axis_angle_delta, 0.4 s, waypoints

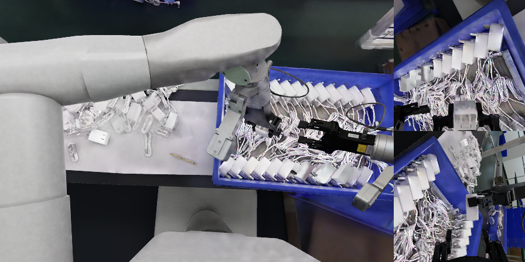R 302 -214 179, 28 85 -44, 46 29 84, 48. L 312 -115 168, -25 -32 -91, 46 79 -41, 36. Camera 159 37 767, 23 2 -97, 4 -100 -1

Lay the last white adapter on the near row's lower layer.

right position: 0.5 1.4 0.4; rotation: 0.88 -0.48 0.05 3.7; gripper: 4.8
left position: -0.1 -1.8 0.2; rotation: -0.48 0.32 -0.81 3.8; gripper: 0.0
